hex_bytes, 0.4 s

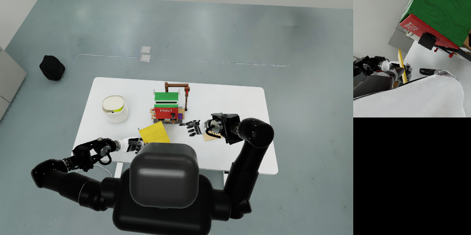R 18 975 473, -96 18 21, 26 84 47, 25, tips -25 134 201, -32 176 214, -39 127 163, -60 130 156, -82 134 150. L -156 1033 390, 100 -3 5, -1 82 58, 4, tips 28 121 188, 30 163 197, 37 127 148, 58 132 141, 79 136 135. Camera 1099, -1 88 47, 100 1 0

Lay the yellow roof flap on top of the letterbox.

7E87E67C67E06936D3C0180080080080080080080080080080080080080080080076E8458B182A950906FFF800800800800800800800800800800800800800800800
